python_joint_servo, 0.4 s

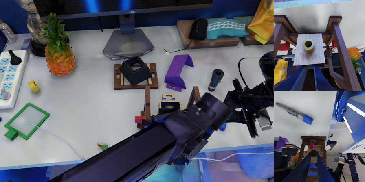R joints -20 97 65 -60 -35 84, 303 -308 92, 15 54 -83, -96 27 1, 14. L joints -67 137 120 -41 -36 142, 335 -178 108, 67 -16 -73, 26 96 4, 17. Camera 71 -12 607, 59 -15 -80, -25 -97 0
right.servo_j([-0.356, 1.684, 1.132, -1.044, -0.610, 1.462])
right.gripper.move(0.014)
left.servo_j([-1.165, 2.385, 2.097, -0.722, -0.620, 2.479])
left.gripper.move(0.017)

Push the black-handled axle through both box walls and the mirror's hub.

right.servo_j([-0.289, 1.664, 1.112, -0.991, -0.620, 1.553])
right.gripper.move(0.000)
left.servo_j([-1.164, 2.386, 2.099, -0.724, -0.619, 2.478])
left.gripper.move(0.000)
